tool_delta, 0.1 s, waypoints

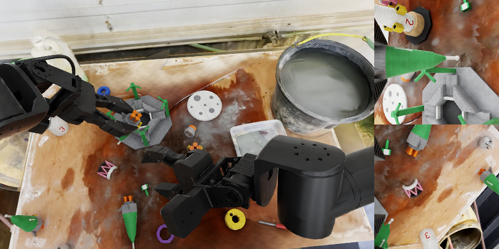R -80 567 149, -67 71 20, -38 -57 73, 67. L -146 562 283, 61 79 8, -20 6 98, 41. Camera 761, 0 90 44, 100 0 0

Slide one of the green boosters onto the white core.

R506484526509503474501 L464493500511478507459
